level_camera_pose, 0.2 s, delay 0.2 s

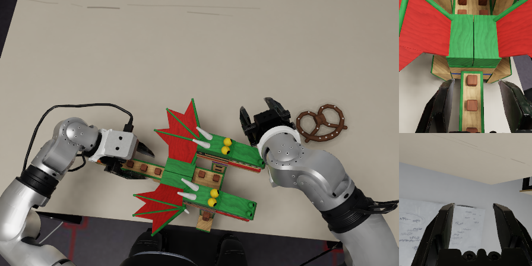R 100 636 251, -19 60 78, -93 13 -33, 40. L -111 788 177, 74 64 -21, -26 -2 -97, 45. Camera 919, 0 95 30, 100 0 0
R525659313481560578407513467040 L472697294574564479474498403045

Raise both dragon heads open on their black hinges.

R522658308476571566405470498040 L477684291584550479476500403045
